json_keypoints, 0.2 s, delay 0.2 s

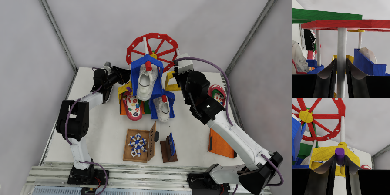R 391 -128 403, 99 12 -6, 13 -92 38, 14. L 510 117 250, 71 -71 1, 3 4 100, 14. Camera -127 33 931, 57 0 -82, 3 -100 3
{"right": {"points": [272.3, -141.9, 410.7, 389.0, -112.3, 396.6, 393.5, -143.8, 409.6]}, "left": {"points": [425.3, 202.0, 248.8, 510.7, 117.9, 267.2, 509.8, 116.4, 233.2]}}

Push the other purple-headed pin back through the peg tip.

{"right": {"points": [280.4, -143.8, 406.5, 398.2, -119.4, 399.6, 400.7, -137.8, 407.1]}, "left": {"points": [425.6, 200.0, 248.5, 510.4, 115.3, 260.4, 509.9, 114.4, 240.4]}}
